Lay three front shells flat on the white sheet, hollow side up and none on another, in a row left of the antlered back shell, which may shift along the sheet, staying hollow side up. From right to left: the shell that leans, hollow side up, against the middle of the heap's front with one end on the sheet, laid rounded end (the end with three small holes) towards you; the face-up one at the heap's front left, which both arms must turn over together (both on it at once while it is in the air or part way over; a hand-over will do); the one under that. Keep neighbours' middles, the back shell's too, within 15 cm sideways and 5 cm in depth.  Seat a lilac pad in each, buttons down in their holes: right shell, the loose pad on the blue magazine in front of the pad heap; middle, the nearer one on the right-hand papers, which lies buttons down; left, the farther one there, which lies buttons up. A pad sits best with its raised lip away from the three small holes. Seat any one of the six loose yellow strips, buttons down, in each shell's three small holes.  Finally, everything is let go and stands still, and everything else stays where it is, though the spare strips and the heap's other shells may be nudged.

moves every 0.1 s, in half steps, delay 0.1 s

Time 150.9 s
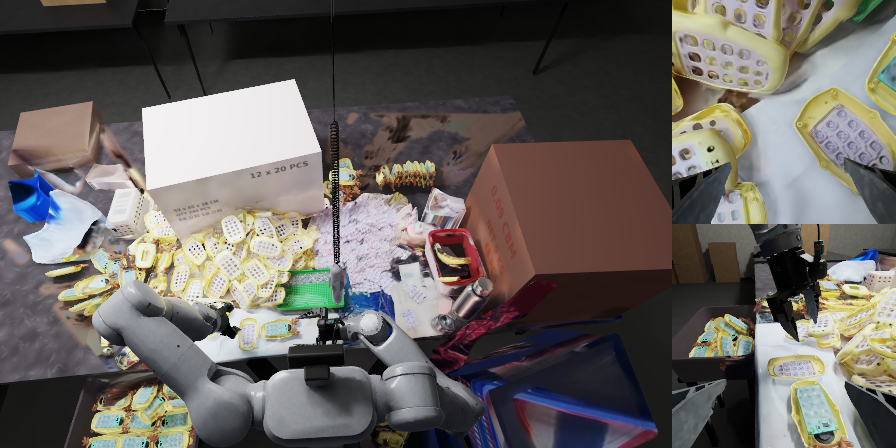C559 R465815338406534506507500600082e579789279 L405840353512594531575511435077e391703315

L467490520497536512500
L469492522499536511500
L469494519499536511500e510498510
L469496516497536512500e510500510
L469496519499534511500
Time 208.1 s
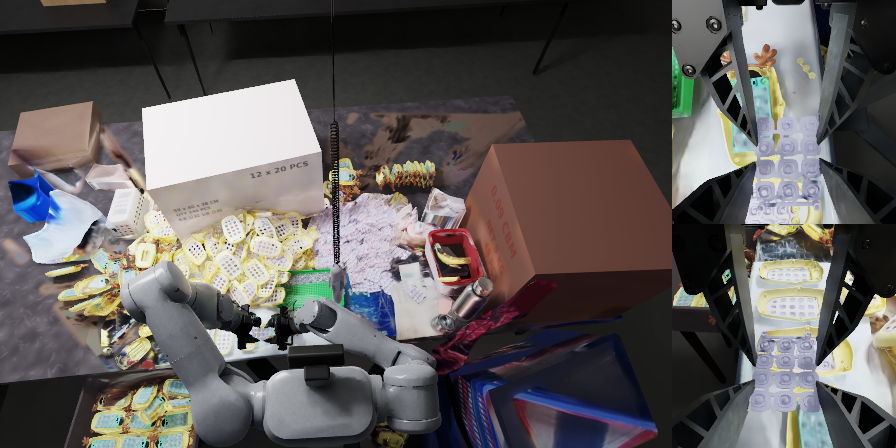C559 R437835342426567497495499600041e553795306 L432836341535594501505500400043e404699324

L503500500500500500494
L502500499500500500494
L502500499500500500494
L502500499500500500504
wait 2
R500498500500500500516
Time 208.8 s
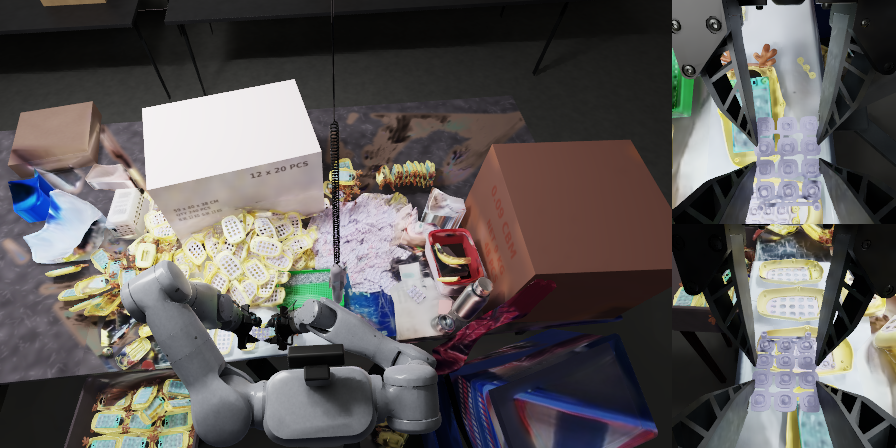C559 R437836342426567497495499600041e553795306 L433836341535594501505500400042e404699324

R500498500500500500516
R500498500500500500510
hold
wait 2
R524482502
R547464502499502498500
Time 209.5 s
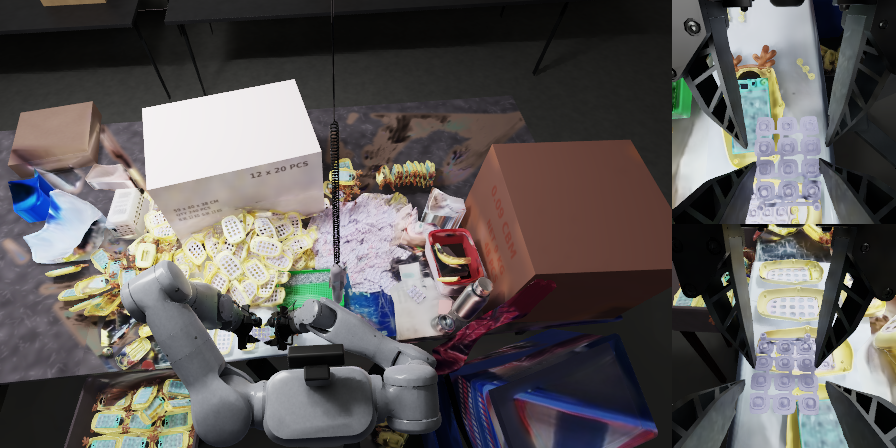C559 R437835341426567497495499600055e554795306 L433836341535594501505500400042e404699324

R560456507
R540476502
R548496504499516496500
R564504501494530492500
R550504497495522494500
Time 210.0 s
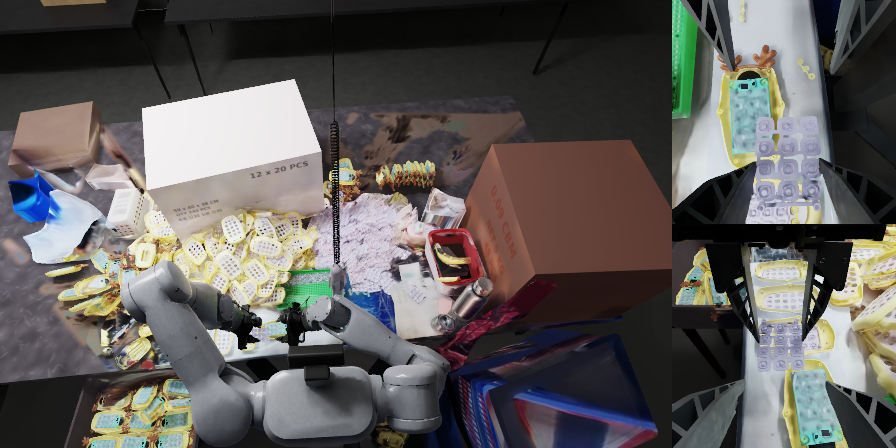C559 R449828343427569502503500600055e563793303 L433836341535594501505500400042e404699324

R549510495495522494500
R562514498493530490500
R573518497491530489500 L491502502500512500500
R573516497493526490500 L482506503501524502500
R569514498494522492500 L478508504500524503500
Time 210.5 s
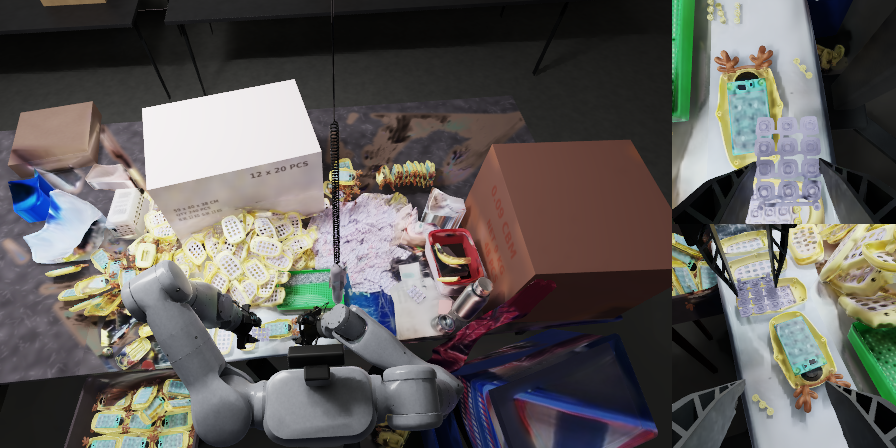C559 R464830343435574515527504596055e570794290 L432836341535594500499500400042e404699325

R569514498493516490500 L478506501500524503500
R573514500493514490500 L478506501500524503500
R577514502494514489500 L478506501500524503500
R549512498495508494500 L487506503501516502500
R551512501497506492500 L487506503501514502500
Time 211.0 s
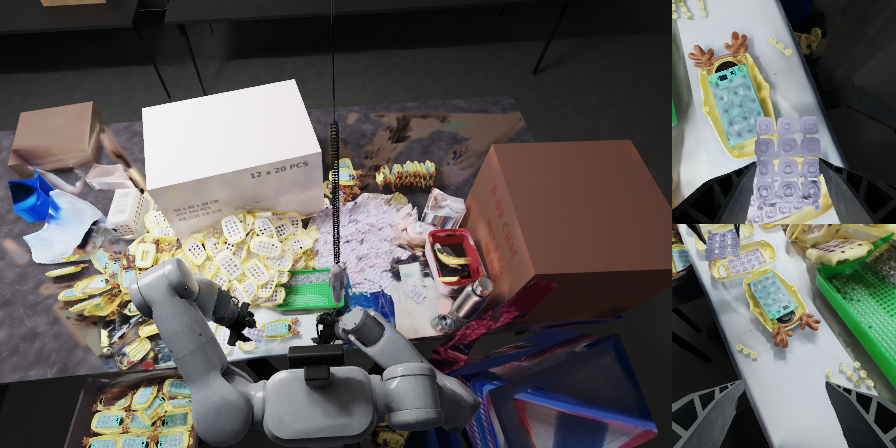C559 R481832344442579519540507591055e578790282 L427837342533594493477500403042e406700327

R565512503496506491500 L483506501500522503500
R579514505494506489500e552458498 L477506503500526503500
R551510501497504492500e538468504 L486504501500514500500e492506499
R554510509498504491500 L486506501501514502500e490508497
R563508507497504492500 L484506502501520502500
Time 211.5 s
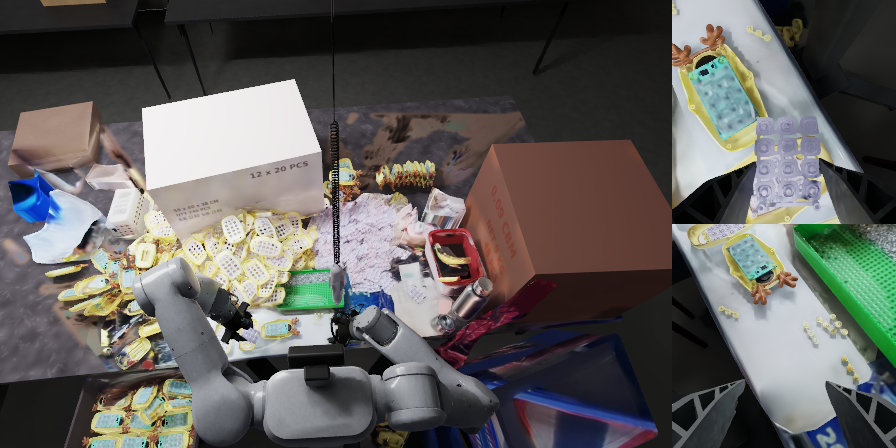C559 R494834344448583518544508589055e587783281 L423839342530595488461500408042e407702328

R579512510496506488500 L484506505501524502500
R551512504497504492500 L490504503498514501500
R550512510495504494500 L490504503500514500500
R564514514494506492500 L484506502501522502500
R578514523496510488500 L481508505501524502500
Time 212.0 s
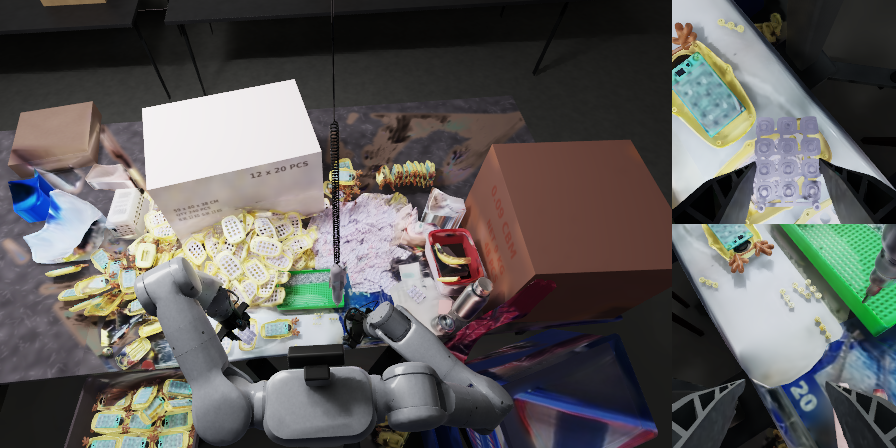C559 R508836346453587517548509587055e594776280 L419840342526595483446500416042e407703329

R549510511497506492500e523468507 L490506503501514502500
R548510516495508494500e521468514 L490506503501514502500
R563512530496510491500 L484506502501522502500
R576512540497512490500 L481508505501526502500
R545506523498506494500 L490506503500514500500
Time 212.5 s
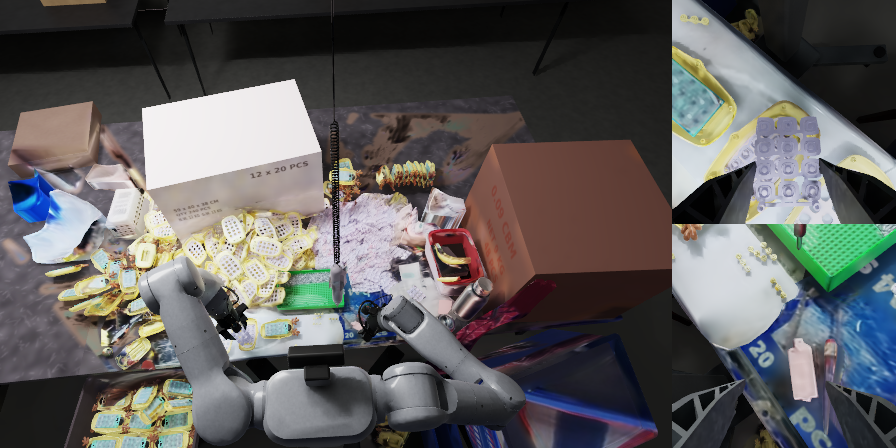C559 R522838351460590517555509583055e599770282 L415841343521596480431500428042e408705330

R543506527500508493500 L490506503500514500500e492508499
R554508537497512492500 L485506504501522502500
R565510546496514491500e509480526 L482508503501524502500
R542506531498508494500e510478523 L491506502500514500500
R544506532498508491500 L490506503500514500500
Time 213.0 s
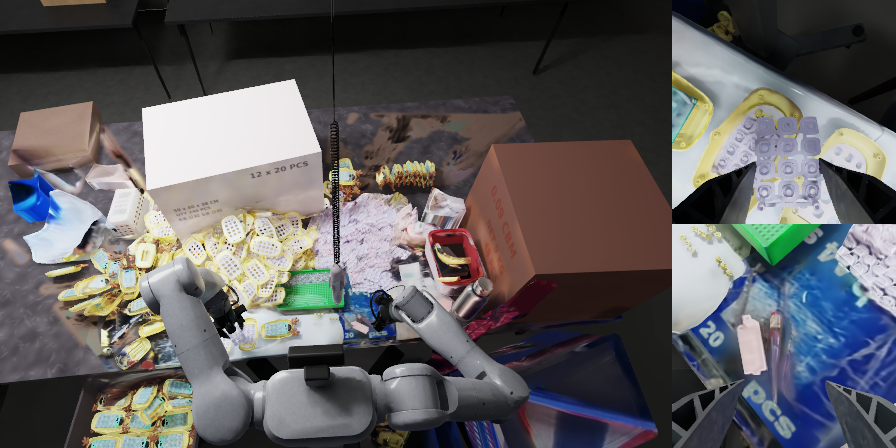C559 R534840359466593517562509578055e600766285 L411843344516596477419500441042e408707331

R555508539498512491500 L485508504503522500500
R565508549497514490500 L481510505503524500500
R540506530498510494500 L490506503500514500500
R540504532498510494500 L490506503500514500500
R551508537497512492500e502486526 L485508504503522500500
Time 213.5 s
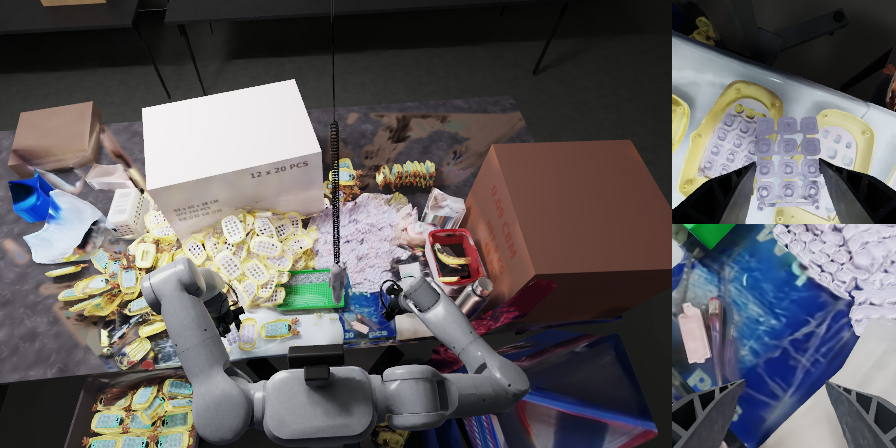C559 R545842367474595517569506572055e600765290 L407844344512596476411500455042e407709332

R564508547497514490500e502484532 L482510503503524500500
R546502533500508493500 L490508503501514502500
R541502534498510494500 L490508503501514502500e488508497
R552508538497512492500 L484508505503522500500e486510495
R564506547498514491500 L482510503502520499500
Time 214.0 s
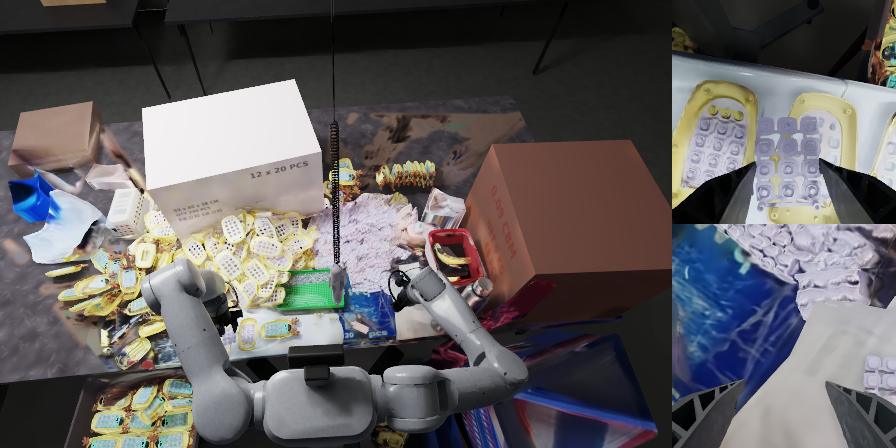C559 R556844375481597516576505565055e600762296 L404846345506597475404499473042e407711332

R542502531498510494500 L490508503500512500500
R531504524498506494500 L491506502500510500500
R534502524500506493500 L491504502502512499500
R534502524499508496500 L491504502501512502500
R525504519500506497500 L494506502501510502500
